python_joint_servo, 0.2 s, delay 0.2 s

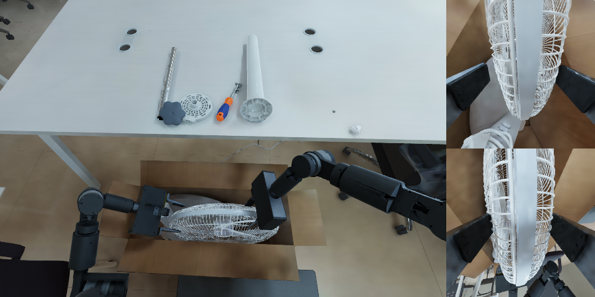R joints 7 101 127 48 -15 56 111, 366 1 563, -19 35 -92, -98 -11 16, 70. L joints -104 -77 92 -105 -68 105 66, 362 263 501, -4 -78 -63, -100 6 -1, 86. Camera 179 80 1331, 51 3 -86, 4 -100 -1
right.servo_j([0.116, 1.764, 2.215, 0.837, -0.264, 0.978, 1.945])
right.gripper.move(0.070)
left.servo_j([-1.820, -1.347, 1.606, -1.835, -1.190, 1.836, 1.152])
left.gripper.move(0.086)

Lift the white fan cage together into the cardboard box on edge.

right.servo_j([0.085, 1.771, 2.201, 0.835, -0.263, 0.946, 1.949])
right.gripper.move(0.037)
left.servo_j([-1.842, -1.327, 1.587, -1.855, -1.222, 1.866, 1.111])
